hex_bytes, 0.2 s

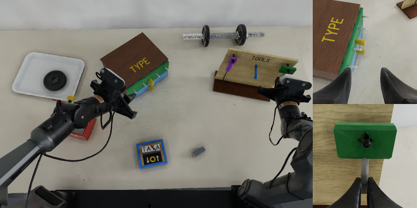R 442 731 392, 19 40 90, 98 0 -20, 8. L -88 663 312, 47 67 57, 77 0 -64, 36. Camera 865, 0 92 38, 100 -1 0

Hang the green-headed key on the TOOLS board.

7F77FF823800800800FFF800800800800800800A96
